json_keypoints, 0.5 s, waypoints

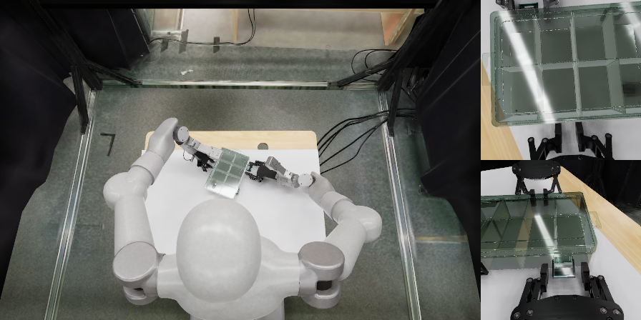R 436 -66 17, 36 87 -33, 93 -38 0, 43. L 458 110 25, -18 -44 -88, -92 38 0, 18. Camera 2 -37 1374, 33 1 -94, 0 -100 -1
{"right": {"points": [392.5, -170.4, 56.4, 406.5, -53.7, 16.8, 464.5, -77.4, 17.0]}, "left": {"points": [480.1, 163.5, 130.6, 440.7, 117.8, 25.1, 475.9, 103.2, 25.2]}}

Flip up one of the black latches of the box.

{"right": {"points": [392.3, -170.1, 56.9, 418.4, -58.4, 17.9, 450.2, -71.1, 17.8]}, "left": {"points": [479.8, 163.5, 130.6, 440.3, 117.9, 25.1, 476.0, 103.1, 25.2]}}
